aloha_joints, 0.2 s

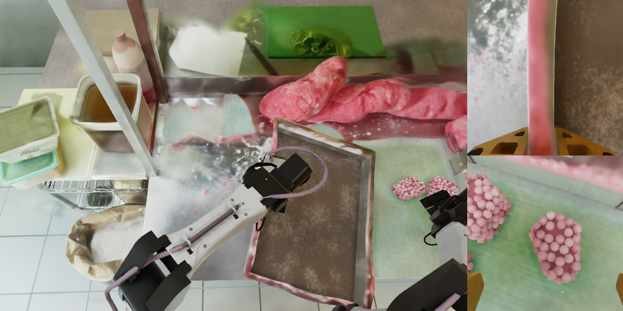R joints -47 93 54 -15 15 18, 246 -552 84, 21 -59 -78, -94 -35 0, 94. L joints -49 112 93 -55 -14 -33, 318 -68 109, 36 -2 -93, -22 -97 -6, 14. Camera 58 7 851, 45 0 -89, -1 -100 -1
[-0.848, 1.958, 1.619, -0.962, -0.251, -0.576, 0.15, -0.822, 1.625, 0.948, -0.256, 0.257, 0.311, 1.00]

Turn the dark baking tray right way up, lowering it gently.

[-0.874, 1.904, 1.428, -0.698, -0.270, -0.815, 0.00, -0.822, 1.625, 0.948, -0.256, 0.257, 0.311, 1.00]
